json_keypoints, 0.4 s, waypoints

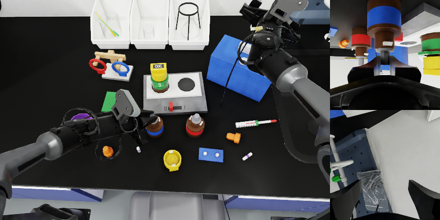R 530 -250 281, 91 -34 -25, 40 87 29, 85. L 294 85 103, 48 -72 -50, 84 54 1, 15. Camera -9 4 697, 48 6 -87, 4 -100 -4
{"right": {"points": [421.1, -209.0, 310.5, 508.7, -295.4, 265.6, 551.2, -203.8, 296.1]}, "left": {"points": [237.1, 171.8, 163.0, 308.9, 94.5, 103.3, 279.4, 75.4, 102.8]}}

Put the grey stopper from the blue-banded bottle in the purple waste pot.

{"right": {"points": [421.1, -208.9, 310.4, 508.7, -295.5, 265.4, 551.3, -203.6, 295.9]}, "left": {"points": [241.0, 172.8, 172.5, 308.0, 92.7, 112.6, 291.4, 81.5, 112.4]}}
